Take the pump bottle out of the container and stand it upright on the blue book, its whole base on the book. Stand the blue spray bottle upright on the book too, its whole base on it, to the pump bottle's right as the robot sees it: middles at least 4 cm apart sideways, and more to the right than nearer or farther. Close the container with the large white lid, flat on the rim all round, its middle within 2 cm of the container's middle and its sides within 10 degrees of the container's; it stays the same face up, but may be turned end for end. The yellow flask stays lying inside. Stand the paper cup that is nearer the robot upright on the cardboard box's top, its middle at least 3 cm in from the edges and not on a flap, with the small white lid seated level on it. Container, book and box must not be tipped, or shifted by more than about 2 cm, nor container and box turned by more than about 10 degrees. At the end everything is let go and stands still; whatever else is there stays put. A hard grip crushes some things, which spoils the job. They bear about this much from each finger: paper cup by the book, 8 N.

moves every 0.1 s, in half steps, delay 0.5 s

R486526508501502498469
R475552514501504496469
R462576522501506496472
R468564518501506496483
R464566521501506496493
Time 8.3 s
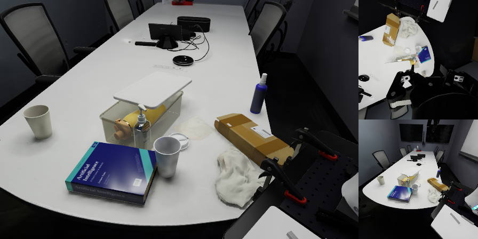C535 R524503397479598493446482418087e628442323

R462566522501506496500
R459574525502508494500
R467556520501506496500
R466560522502508494500
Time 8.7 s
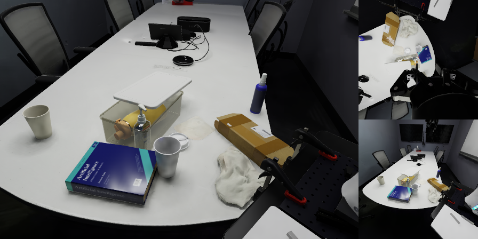C535 R521511399480598493445483418055e625442325

R464564523504508495500
R459574525504508495500
R469558520504506495500
R467562524505508493500
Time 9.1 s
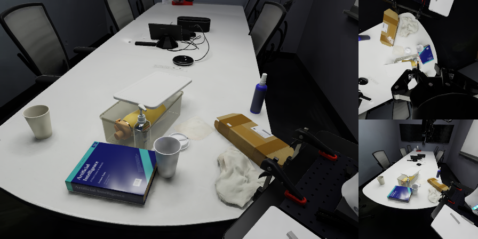C535 R516521402482598493443484420056e619441329

R466566528505510493500
R459574529505510491500
R467556524505508493500
R464558527503508493500
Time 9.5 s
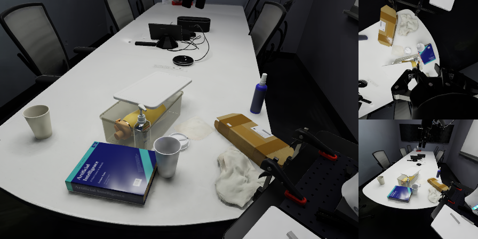C535 R511531404484598493440485421056e613441334

R459560529504508495500
R452568536505508493500
R462554528504506495500
R457558529502506494500
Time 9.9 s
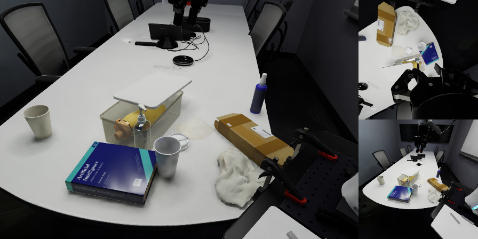C535 R507541406486599495437487423056e606441338

R455562530504506495500
R449570534505508493500
R458554527504506495500
R455560528503508493500
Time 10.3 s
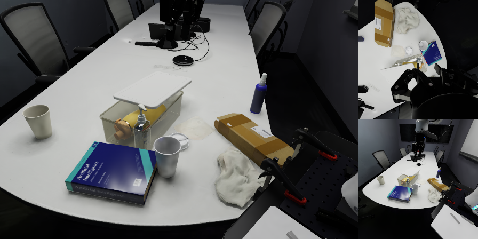C535 R503551409488599496434489425056e599443344

R453564529505508493500
R447572533505510493500
R455556528504508495500
R455560530504506495500
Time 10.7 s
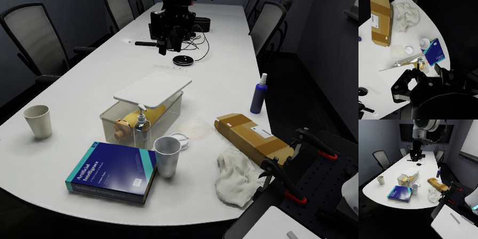C535 R498561412490599496432491427056e592446349

R454564532505506493500
R449572534505508493500
R457556529504506495500
R456562533504506495500
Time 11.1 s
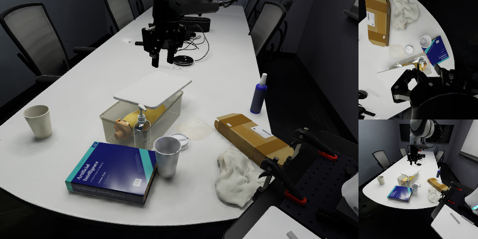C535 R493571414493600497429493430056e584450355

R454566536504506495500
R451570539506506496500
R457558535506506496500
R460554532506506496500
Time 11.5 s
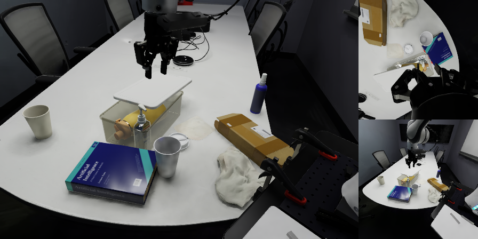C535 R488580417495600497427495432056e576455360

R465544530506506496500
R468538529506504496500
R472532528506504496500
R476528525506504496500
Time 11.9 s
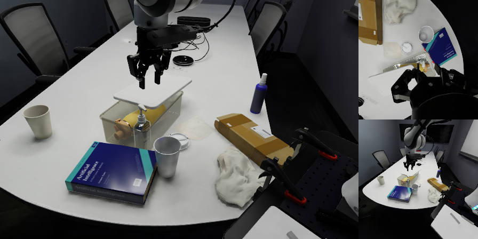C535 R484590419497600497426496433056e570462364

R478522524506504496500
R481518521506502496500
R482516519506502496500
R484516520506502496500
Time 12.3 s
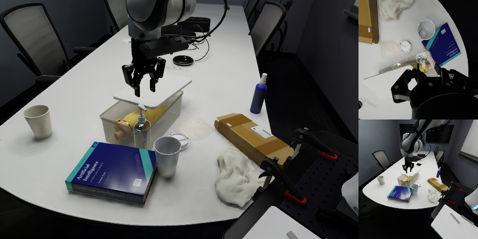C535 R480596421498600497424497435056e565467367

R485516518506502496500
R489510517505502498500
R490506515
R492500514
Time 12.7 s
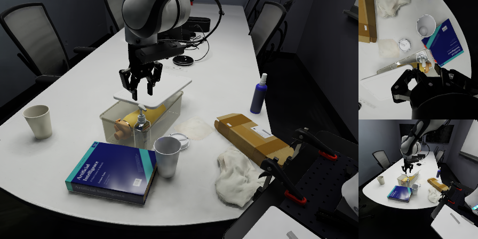C535 R478600423499600497424497435056e562471368

R492498514
R494498515
R495498513
R496498511
